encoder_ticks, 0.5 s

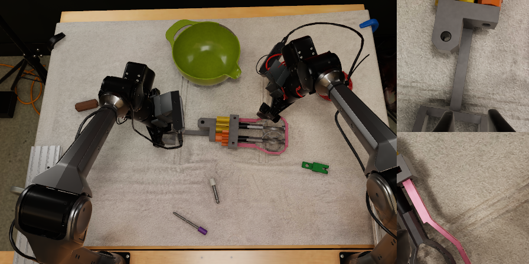R joints 19 106 -79 52 -16 -36, 399 -105 86, 17 35 -92, 85 -53 -4, 89. L joints -12 97 -67 57 23 68, 336 143 82, 4 -42 -91, -99 -12 1, 23. Camera -33 17 968, 37 6 -93, 0 -100 -7
2270,3251,1147,2637,1870,1642,89,1913,3157,1290,2693,2311,2821,23

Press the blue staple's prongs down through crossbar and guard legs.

2210,3304,1067,2678,1971,1829,89,1935,3039,1366,2649,2272,2671,23
